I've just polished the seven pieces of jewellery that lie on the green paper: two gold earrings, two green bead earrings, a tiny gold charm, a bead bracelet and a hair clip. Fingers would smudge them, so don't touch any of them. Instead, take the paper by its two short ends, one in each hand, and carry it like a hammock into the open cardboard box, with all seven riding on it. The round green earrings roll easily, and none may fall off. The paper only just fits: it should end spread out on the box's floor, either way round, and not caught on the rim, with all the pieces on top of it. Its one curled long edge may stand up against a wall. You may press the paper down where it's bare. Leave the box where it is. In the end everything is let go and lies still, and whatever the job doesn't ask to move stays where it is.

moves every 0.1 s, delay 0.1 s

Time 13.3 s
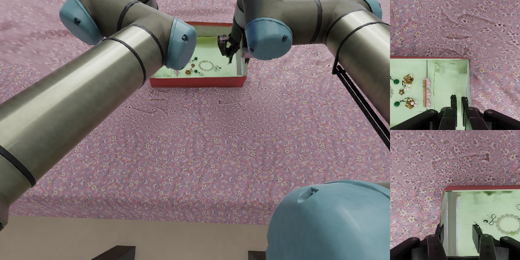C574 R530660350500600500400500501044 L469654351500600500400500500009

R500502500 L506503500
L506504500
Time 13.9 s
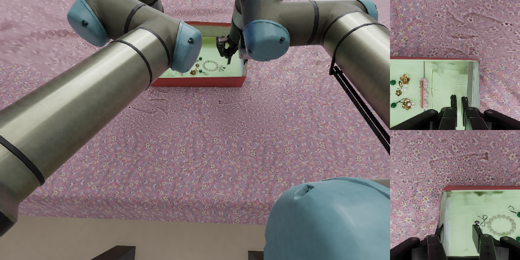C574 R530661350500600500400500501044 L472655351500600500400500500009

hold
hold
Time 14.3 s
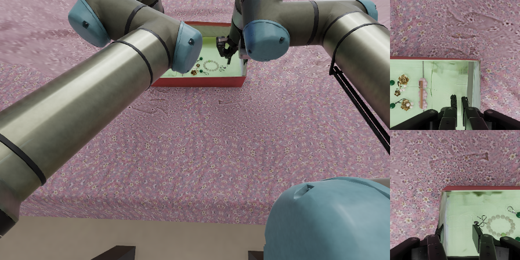C574 R530661350500600500400500501044 L472656351500600500400500500009

R503491500500500500505 L500496500500501500513
R503483500500500500505 L500492500500500500505
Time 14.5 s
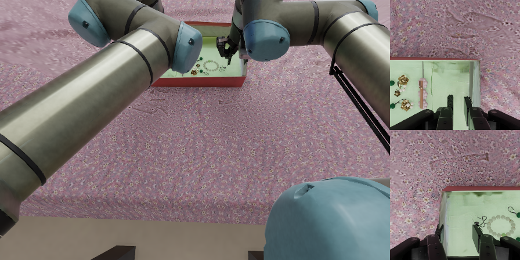C574 R530661350500600500400500501044 L472656351500600500400500500019

R502469501501500500517 L500481500
R501460501501500500513 L499472500
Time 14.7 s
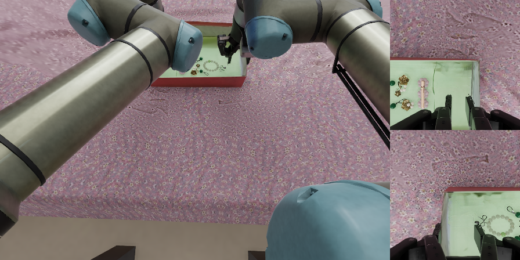C574 R530658350500600499400500501049 L472654351500600499400500500022

R501455502501500500529 L497464500500500500531
R501455501500500500518 L495463500500500500531
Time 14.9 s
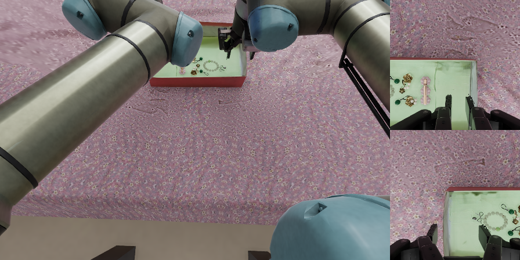C574 R530652350500600500400500501062 L472649351500600499400500500022

R501460501500500500526 L494465501500500500540
R501465501501500500517 L493470501501500500540
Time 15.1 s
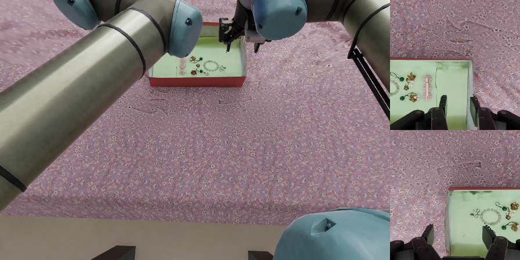C574 R530644350500600499400500501076 L471643351500600499400500500041

R500476501501500500508 L494479501501500500540
R500483501 L495485501501500500527
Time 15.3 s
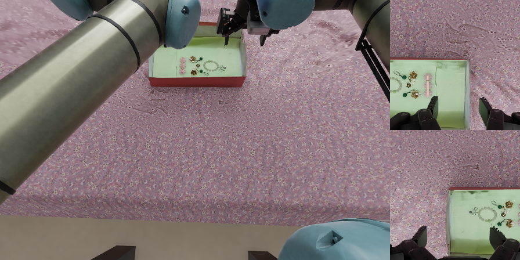C574 R530639350500600499400500501088 L470638351500600499400500500066

R500491501 L497492501500500500515
R500495501 L498495501
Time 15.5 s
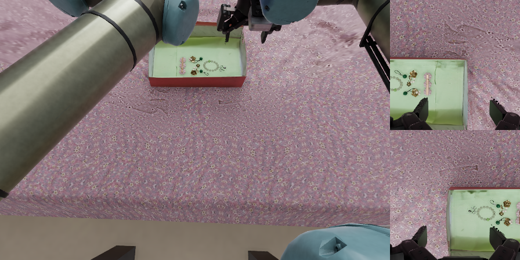C574 R531637350500600499400500501088 L470636351500600500400500500086

R500497500 L499498500
R500497500
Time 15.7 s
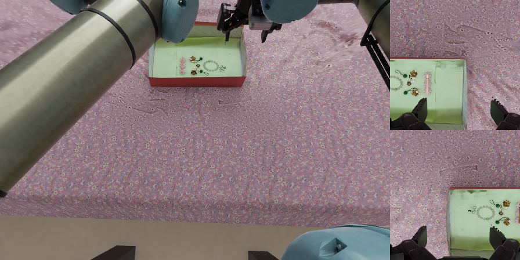C574 R531636350500600499400500501088 L469636351499600500400499500087

R500497500
R500498501
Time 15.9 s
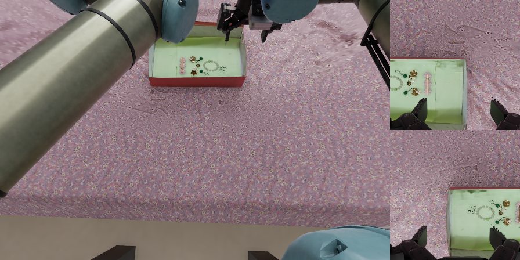C574 R531636350500600499400500501088 L469636351499600500400499500087

R500498501
hold
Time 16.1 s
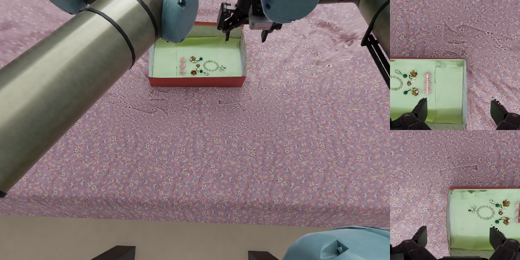C574 R531636350500600500400500501088 L469636351499600500400499500087

hold
hold
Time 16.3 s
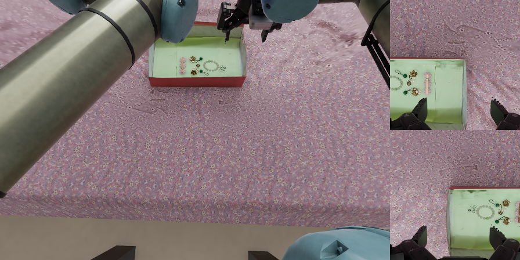C574 R530636350500600500400500501088 L469636351500600500400500500087

hold
hold
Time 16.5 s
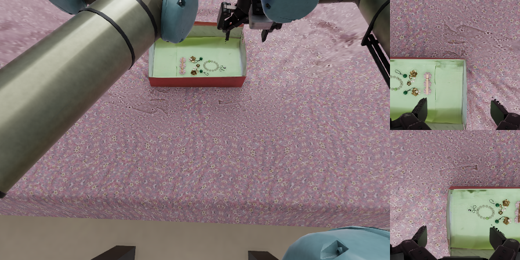C574 R530636350500600500400500501088 L469636351500600500400500500087

hold
hold
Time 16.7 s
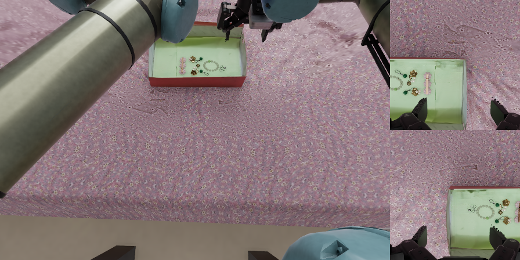C574 R530636350500600500400500501088 L469636351500600500400500500087

hold
hold
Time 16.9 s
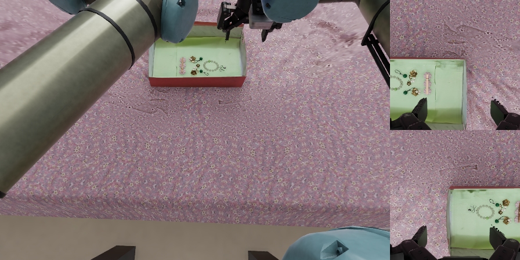C574 R530636350500600500400500501088 L469636351500600500400500500087

hold
hold
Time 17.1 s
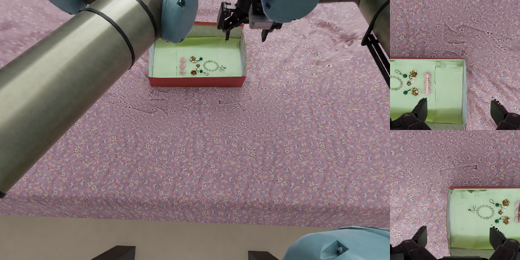C574 R530636350500600500400500501088 L469636351500600500400500500087

done
